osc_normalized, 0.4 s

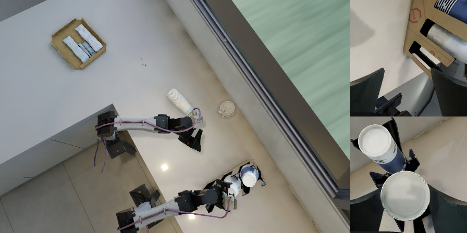R 402 -343 283, 84 -42 -33, -49 -85 -17, 69. L 379 -74 201, 49 -62 -61, 18 -61 77, 87. Camera 220 -142 1438, 12 20 -97, 86 -50 0

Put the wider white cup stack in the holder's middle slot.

[0.033, -0.003, -0.046, -0.009, -0.041, -0.007, 0.34, 0.000, 0.000, 0.000, 0.000, 0.000, 0.000, -1.00]
